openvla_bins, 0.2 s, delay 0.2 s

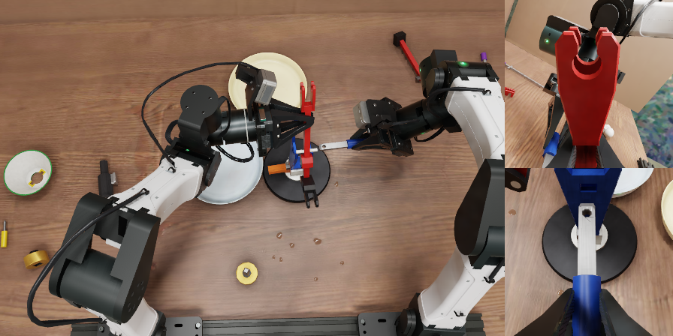R 204 -49 837, -70 31 65, -12 -94 32, 17. L 92 -82 728, 99 -11 2, 9 65 -75, 12. Camera 917, -1 -32 -95

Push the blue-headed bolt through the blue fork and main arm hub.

128 128 128 128 128 128 0 128 124 134 128 128 127 0
